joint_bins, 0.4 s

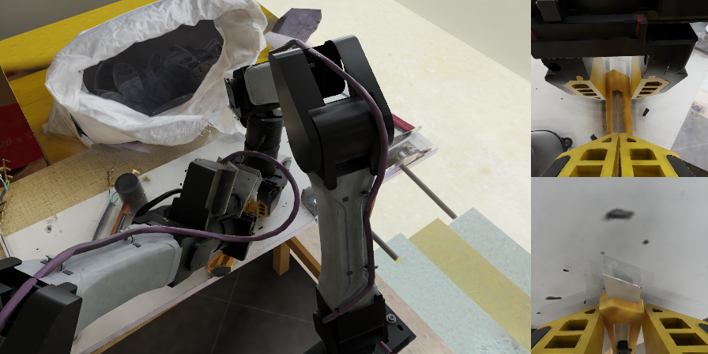R joints -14 111 71 -64 -14 44, 285 -261 13, -17 29 -94, -86 -51 0, 24. L joints -60 114 71 -4 0 0, 257 -214 49, 34 -60 -73, -87 -49 0, 0. Camera -123 2 701, 51 -37 -78, -59 -81 0

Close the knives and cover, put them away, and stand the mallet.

128 128 128 128 128 128 0 128 128 128 128 128 128 0
